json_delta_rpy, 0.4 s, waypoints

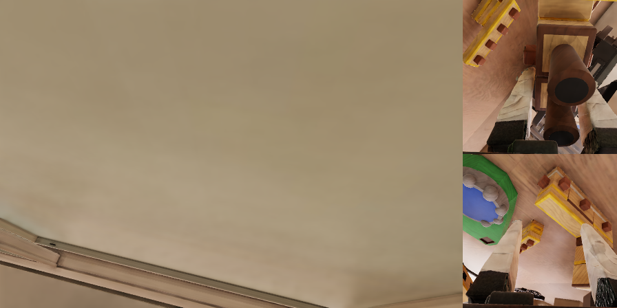R 142 -92 137, -2 35 -94, -74 -64 -22, 50. L 145 140 187, -58 -62 -53, -9 -59 80, 31. Camera 521 97 952, -45 -9 -89, -19 98 0

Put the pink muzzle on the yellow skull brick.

{"right": {"position": {"x": 2.3, "y": -46.6, "z": -50.1}, "rotation": {"roll": -22.0, "pitch": -5.3, "yaw": -10.4}, "grip": 0.50}, "left": {"position": {"x": 9.6, "y": -13.3, "z": -6.0}, "rotation": {"roll": 9.2, "pitch": 17.6, "yaw": 17.5}, "grip": 0.00}}
